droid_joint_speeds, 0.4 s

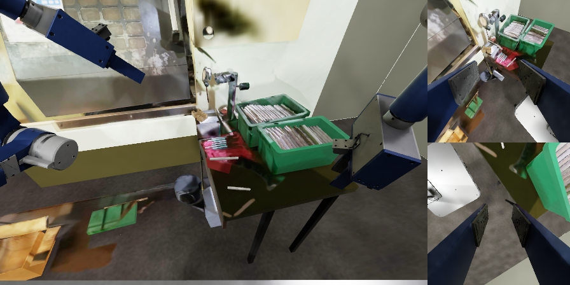R joints -7 58 49 -112 92 132 11, 384 -291 249, 15 1 -99, 89 -44 14, 36. L joints -165 -95 105 -106 -43 127 -15, 558 198 424, 53 -47 -71, -67 -74 0, 59. Torso joints 403. Base. Head 0 41. Camera 115 -3 588, 75 0 -66, 0 -100 0

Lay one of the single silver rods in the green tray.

[0.00, 0.00, 0.00, 0.00, 0.00, 0.00, 0.00, 0.60, 0.00, 0.00, 0.00, 0.00, 0.00, 0.00, 0.00, 0.33, 0.000, 0.048, 0.000, 0.020, 0.00, 0.00]
